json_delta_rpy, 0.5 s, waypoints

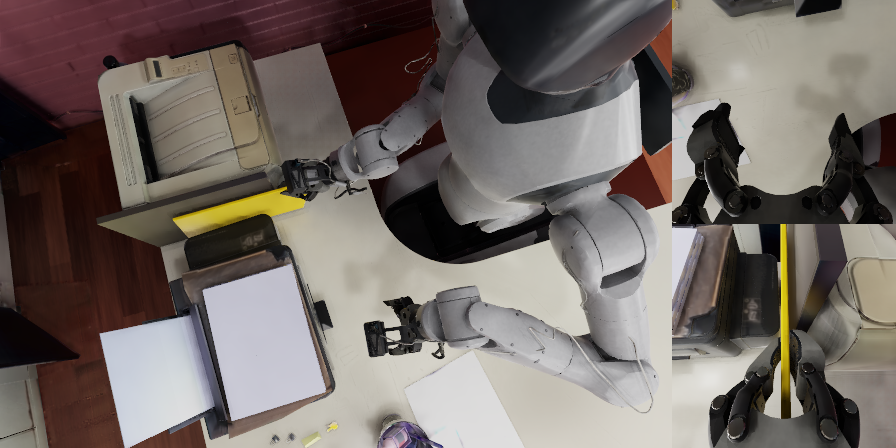R 452 -111 221, 88 -10 -46, -8 -99 5, 8. L 324 271 189, 40 -6 -91, -17 -99 -1, 97. Camera 439 215 1193, -8 -21 -98, -94 35 0

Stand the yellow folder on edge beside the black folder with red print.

{"right": {"position": {"x": 0.4, "y": -0.6, "z": -9.9}, "rotation": {"roll": 0.0, "pitch": 1.0, "yaw": -0.1}, "grip": 0.00}, "left": {"position": {"x": -0.1, "y": 0.2, "z": -0.1}, "rotation": {"roll": -0.1, "pitch": 0.0, "yaw": 0.0}}}
